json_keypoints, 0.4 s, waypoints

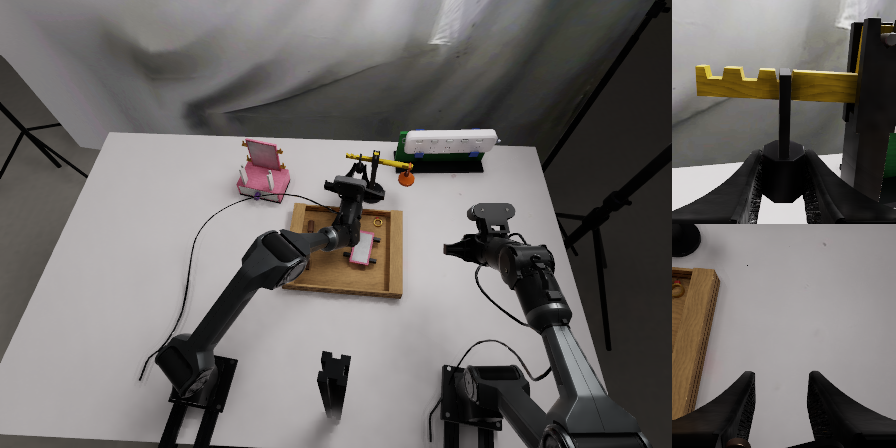R 269 -280 214, 59 4 -81, 6 -100 -1, 30. L 548 -39 103, 98 -17 6, -17 -99 0, 22. Camera -119 -6 930, 51 2 -86, 5 -100 0
{"right": {"points": [199.1, -285.3, 311.4, 268.0, -255.2, 214.5, 270.8, -305.4, 214.0]}, "left": {"points": [429.9, -19.0, 96.0, 544.4, -59.9, 102.8, 551.5, -18.7, 103.0]}}

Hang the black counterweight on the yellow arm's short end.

{"right": {"points": [199.3, -285.3, 311.5, 268.1, -255.0, 214.6, 270.9, -305.6, 214.0]}, "left": {"points": [429.4, -19.5, 95.7, 542.5, -68.6, 102.4, 552.4, -10.8, 102.5]}}
